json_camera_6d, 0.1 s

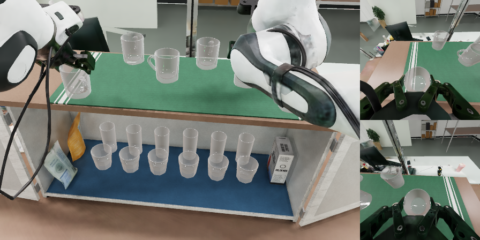R 199 -172 845, -1 17 98, 100 2 0, 74. L -282 -136 780, 3 18 98, 100 6 -4, 74. Camera 903, 2 -79 -61
{"right": {"position": [0.199, -0.172, 0.845], "rotation": [0.020, -0.985, 0.174, 1.000, 0.021, 0.002], "gripper": 0.074}, "left": {"position": [-0.282, -0.136, 0.780], "rotation": [0.065, -0.982, 0.176, 0.997, 0.059, -0.040], "gripper": 0.074}}

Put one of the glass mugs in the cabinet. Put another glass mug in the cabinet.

{"right": {"position": [0.198, -0.172, 0.845], "rotation": [0.021, -0.984, 0.174, 1.000, 0.021, 0.001], "gripper": 0.033}, "left": {"position": [-0.282, -0.136, 0.780], "rotation": [0.066, -0.982, 0.176, 0.997, 0.060, -0.041], "gripper": 0.034}}
